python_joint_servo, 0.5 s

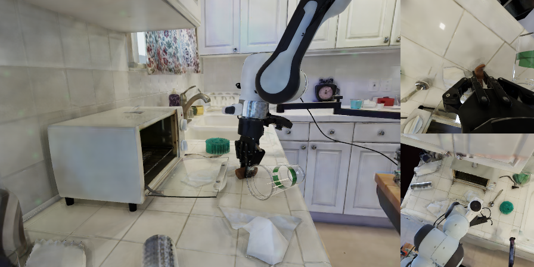R joints -26 24 14 -135 2 163 -54, 514 -94 15, 8 8 -99, -62 78 1, 26. Camera 420 588 301, 32 -92 -23, -95 -32 -3
arm.servo_j([-0.460, 0.426, 0.242, -2.356, 0.027, 2.842, -0.937])
arm.gripper.move(0.026)

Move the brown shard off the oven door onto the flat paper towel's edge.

arm.servo_j([-0.461, 0.417, 0.243, -2.373, 0.008, 2.852, -0.934])
arm.gripper.move(0.000)
